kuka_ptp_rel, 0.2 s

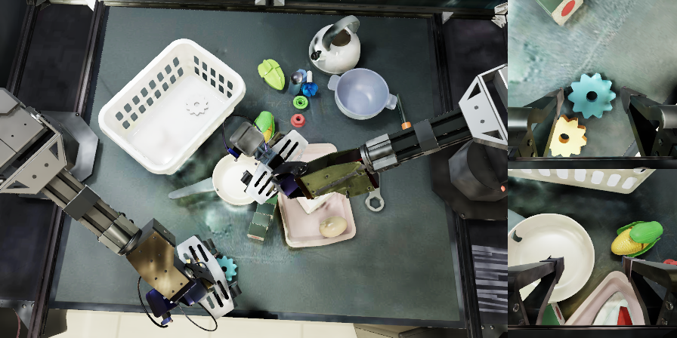R joints 15 21 13 -46 48 76, -6 8 61, 45 39 -81, 80 -57 17, 64. L joints -37 28 5 17 53 99, -230 68 13, 14 -22 -97, -83 -55 0, 62. Camera -285 5 848, 31 1 -95, 5 -100 0

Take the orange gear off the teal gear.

L: PTP_REL {A1 0.03, A2 -0.28, A3 0.18, A4 -0.05, A5 0.02, A6 0.31}
L: GRIP(64.2)
